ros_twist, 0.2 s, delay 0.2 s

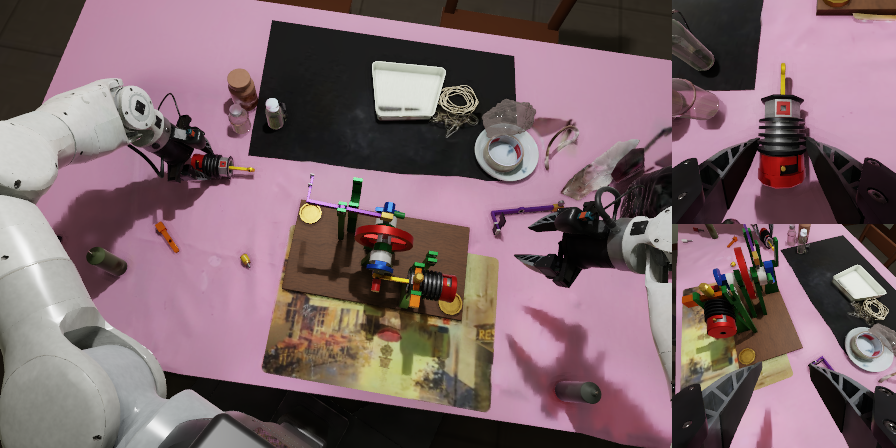R 519 -176 206, -2 54 -84, 100 5 1, 56. L 391 487 32, 22 -31 -92, -89 -45 -6, 54. Camera 152 -5 960, 28 17 -95, 53 -85 0

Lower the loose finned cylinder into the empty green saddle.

right_twist: {linear: {x: 0.000, y: 0.000, z: 0.000}, angular: {x: 0.00, y: 0.00, z: 0.00}}
right_gripper: {position: 0.055}
left_twist: {linear: {x: -0.009, y: -0.005, z: -0.001}, angular: {x: 0.22, y: -0.37, z: 0.00}}
left_gripper: {position: 0.013}
